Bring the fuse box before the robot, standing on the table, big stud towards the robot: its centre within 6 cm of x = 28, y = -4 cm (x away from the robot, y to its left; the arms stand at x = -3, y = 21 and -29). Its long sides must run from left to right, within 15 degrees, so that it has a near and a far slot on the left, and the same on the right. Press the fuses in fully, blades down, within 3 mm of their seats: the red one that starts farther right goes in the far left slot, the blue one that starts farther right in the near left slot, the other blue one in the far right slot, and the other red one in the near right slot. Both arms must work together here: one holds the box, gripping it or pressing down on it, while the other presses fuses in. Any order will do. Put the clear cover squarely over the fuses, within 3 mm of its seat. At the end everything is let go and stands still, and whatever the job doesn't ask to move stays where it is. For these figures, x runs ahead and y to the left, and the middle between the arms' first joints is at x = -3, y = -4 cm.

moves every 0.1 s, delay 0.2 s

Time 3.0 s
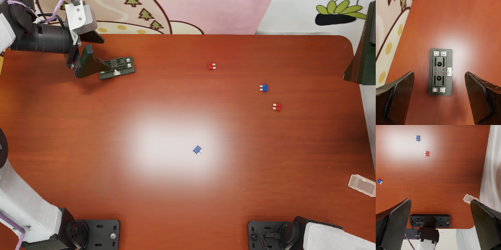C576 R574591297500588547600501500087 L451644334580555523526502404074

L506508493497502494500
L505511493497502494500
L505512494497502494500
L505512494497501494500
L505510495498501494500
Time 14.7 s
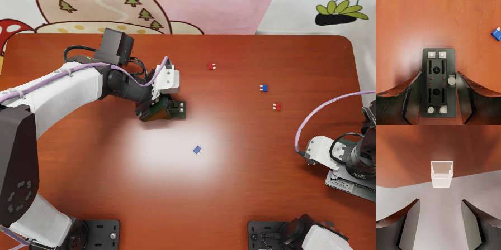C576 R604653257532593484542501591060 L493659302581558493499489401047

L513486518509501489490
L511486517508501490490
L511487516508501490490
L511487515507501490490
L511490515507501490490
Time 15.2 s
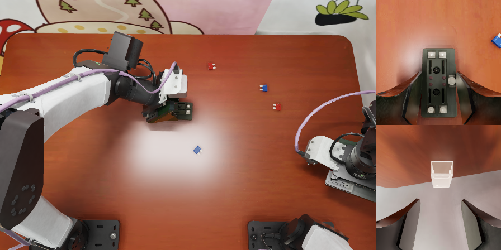C576 R604653257532593484542501591060 L495660302581558493497492400047

L510492514507501490490
L511495516508501490490
L512497517509501490490
L511498516507501490490
L509500513505501491490
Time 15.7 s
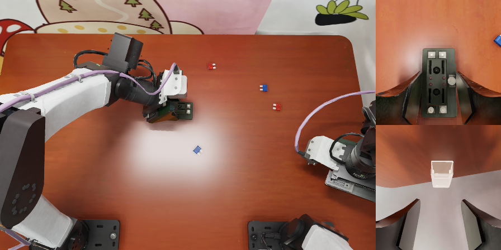C576 R604653257532593484542501591060 L496660303582557494497495400047

L508501510504501493490
L506501508503500494490
L505501508503500494490
L505501507502500494490
L505501507502500495527
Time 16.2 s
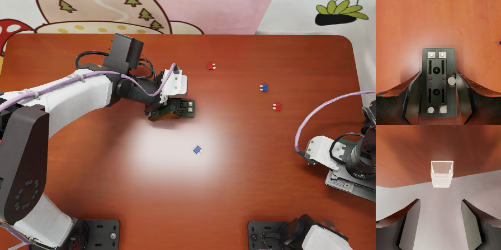C576 R604653257532593484542501591060 L497661304584555495496497400047

L505501507502500495527
L505500508502500495520
L504500508502500495500
L504500507502500496500
L503500506502500497500
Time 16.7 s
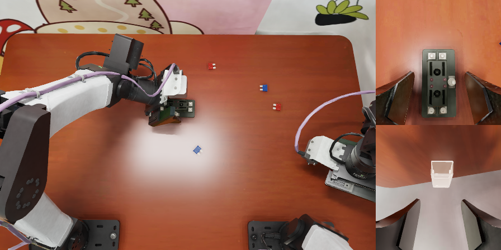C576 R604653257532593484542501591060 L497661305585553495496498400073

L502500505501500497500
L501489504
L501478503
L502467502
L502456503
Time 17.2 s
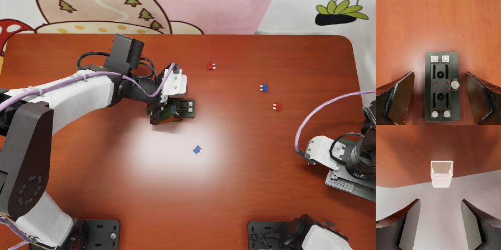C576 R604653257532593484542501591060 L498661305585552495495498400073

L498446504502500492500
L494438507505500485500
L485444506506500479500
L478453503506501475500
R502502499 L481463498506503473500
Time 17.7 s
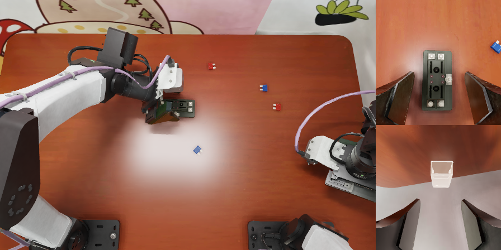C576 R604653257532593484542501591060 L494653306588548496499493400073

R505504498 L486467494506505473500
R512512506504500498500 L497474495507506478500
R516518512507499496500 L503482496507505484500
R513518512506498496500 L506489496506505489500
R505520504502498498500 L505491498506504491500
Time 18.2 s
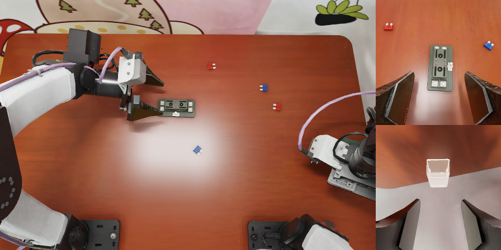C576 R608654259534593487544496590060 L486648306596529498500493400073

R499520498499498500500 L505491503508503492500
R495522492496498502500 L504491504508503493500
R493520489495498503500 L504491504508502493500
R494515490496498503500 L504489504507502494500
R495511491497498502500 L504490504507502494500
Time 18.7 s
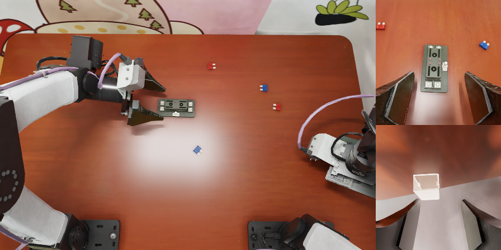C576 R609660259534593488543495590060 L486651304596527497499492400073

R494510491497499502500 L504492504507502494500
R494510490496499502500 L504494504506502494500
R493510490496499503500 L504496503506502494500
R493510490496499503500 L504495504506502494500
R493510490496499503500 L504493504506502494500
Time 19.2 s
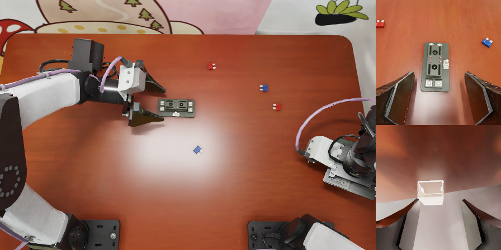C576 R609662259534593487543497590060 L486654304596527497499493400073

R494509490496499502500 L504490504506502494500
R494508491496499502500 L504488504506502494500
R495507491497499502500 L504487503506502494500
R495507492497499502500 L504487503505502494500
R495506492497499502500 L504487503505502494500
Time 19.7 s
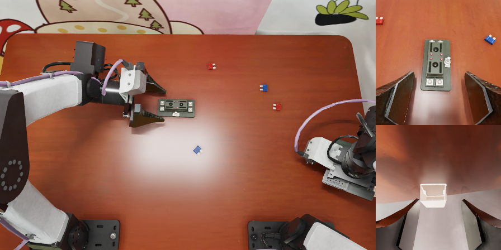C576 R608663258533594486543498590060 L486655304596527497499494400073

R496505493497499501500 L504486503505502494500
R497503496 L503487503504502495500
R498502498 L502490502504502496500
L501492503503501497500
L501493504503501499500
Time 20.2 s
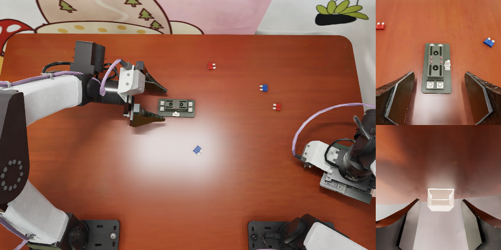C576 R607664256531594484543501590060 L487654304597523496497496400073

L501495504
L500496504
L500497502
hold
hold
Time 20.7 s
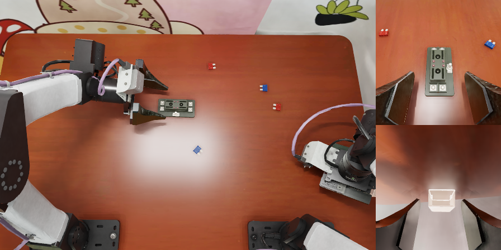C576 R607664256531594484543501590060 L488652305598521496496500400073

hold
hold
hold
hold
R501499500500500500492
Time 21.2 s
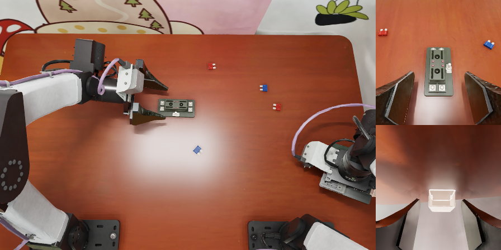C576 R607664256531594484543501590060 L487652305598521496496498400073

R501499500500500500492
R501499500500500500484
R501499500500500500484
R501499500500500500484
R501499500500500500484
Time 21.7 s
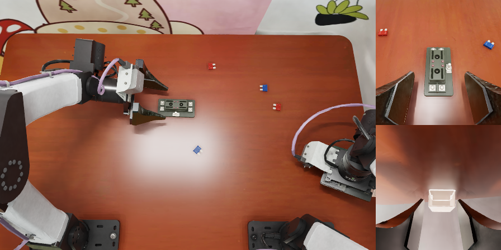C576 R607664256531594484543501590039 L487652305598521496496498400073

R501499500500500500484
R500499500500500500484
R500499500500500500492
R500499500500500500492
R500499500500500500492
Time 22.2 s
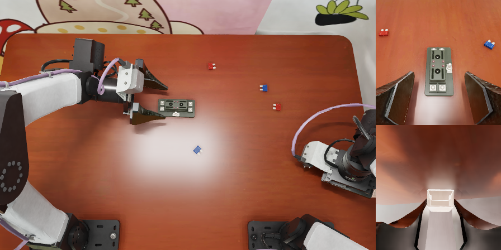C576 R607664256531594484543501590032 L487652305598522496496499400073

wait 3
R497489502
R493479503
R487476512501498500490
R481478520501495499490
R474485525500496500490
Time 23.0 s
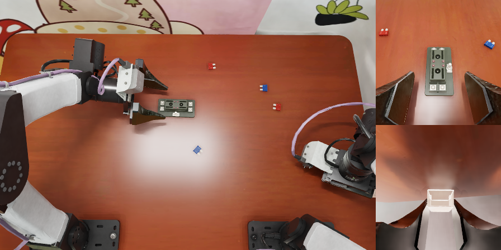C576 R606661258532594485540501591032 L487652305598522496496499400073

R471490527499497500490
R470493528499499500490
R479496517
R479497516499502500490
R477497520499502500490
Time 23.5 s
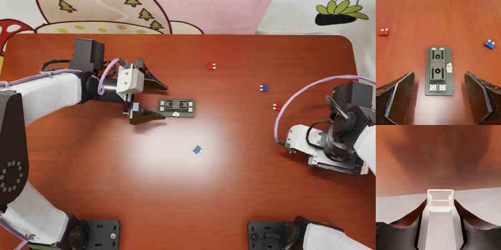C576 R595657271534594489529501596032 L487652305598522496496499400073

R470497529499499500490
R478498520
R478498518500502500490
R476499519499501501490
R470499527499499501490
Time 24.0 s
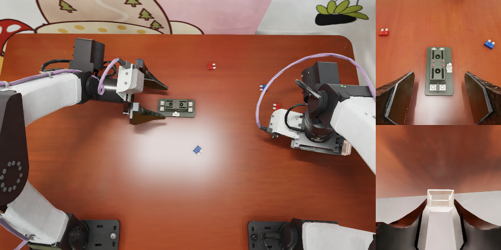C576 R588657280535593491526500597032 L487652305598522496496499400073

R477499519
R477500517498501501490
R474500519497500501490
R468501526497498502490
R475501517
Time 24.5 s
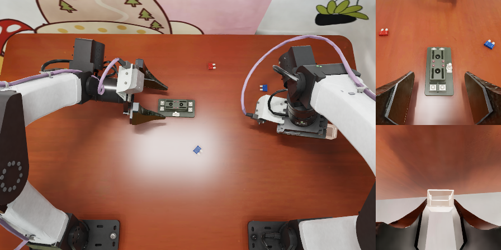C576 R579656291536593493521499598032 L487652305598522496496499400073

R476500515497500502490
R474500517497500501490
R467501525497498501490
R475503515497499502490
R476502514496499502490
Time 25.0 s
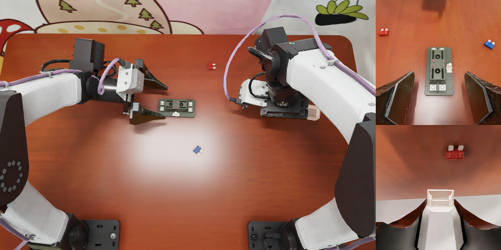C576 R569656304536593496515498599032 L487652305598522496496499400073

R475502515495499501490
R468502525496497501490
R474504514496498501490
R476503512495499501490
R475503514495499501490
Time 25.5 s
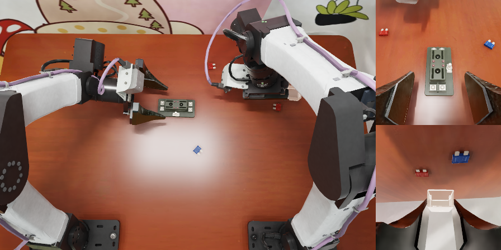C576 R559656315536593499509497600032 L487652305598522496496499400073

R469503524496498501490
R475505513495498501490
R476505511494498501490
R475505512494498500490
R471505519495497501490
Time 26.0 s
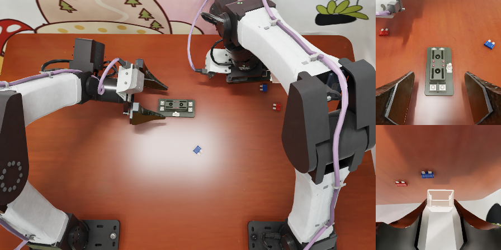C576 R551656325536593501505497600032 L487652305598522496496499400073

R475507511494498501490
R480508505493497500490
R483509502493497500490
R484510503494496500490
R487510499494497500490
